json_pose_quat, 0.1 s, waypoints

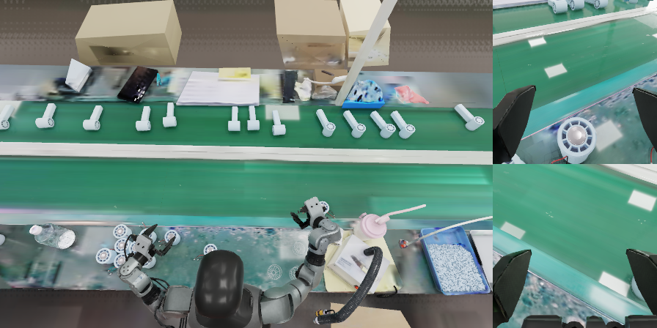R 334 -257 158, 64 41 -65, 50 -86 -5, 82. L 213 262 153, 84 -46 -29, -47 -88 3, 82. Camera 28 -44 1109, 46 1 -89, 6 -100 1
{"right": {"position": [0.334, -0.257, 0.158], "rotation": [0.131, -0.880, -0.225, -0.396], "gripper": 0.082}, "left": {"position": [0.213, 0.262, 0.153], "rotation": [0.155, 0.780, -0.186, 0.577], "gripper": 0.082}}

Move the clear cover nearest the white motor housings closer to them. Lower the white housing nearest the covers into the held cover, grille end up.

{"right": {"position": [0.233, -0.232, 0.168], "rotation": [0.173, -0.841, -0.361, -0.363]}, "left": {"position": [0.196, 0.211, 0.133], "rotation": [0.226, 0.750, -0.317, 0.534]}}
